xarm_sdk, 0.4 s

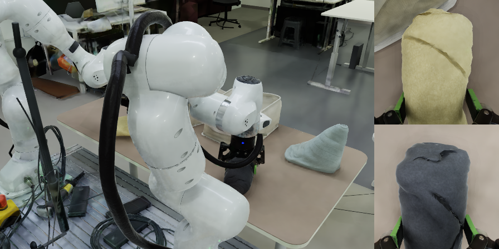R 359 -308 33, 12 7 -99, 51 -86 0, 87. L 348 183 33, 16 -14 -98, -67 -74 -1, 87. Camera -498 -811 732, 67 57 -47, 65 -76 0
right.set_servo_cartesian([359.2, -308.4, 33.4, 180.0, -8.1, 31.0])
right.set_gripper_position(850)
left.set_servo_cartesian([347.6, 183.2, 33.0, -179.7, -12.2, -42.0])
left.set_gripper_position(848)

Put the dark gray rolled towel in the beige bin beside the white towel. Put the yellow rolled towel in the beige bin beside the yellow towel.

right.set_servo_cartesian([359.3, -307.8, 33.8, 180.0, -8.1, 30.4])
right.set_gripper_position(420)
left.set_servo_cartesian([347.7, 183.1, 34.2, -180.0, -12.2, -42.2])
left.set_gripper_position(416)
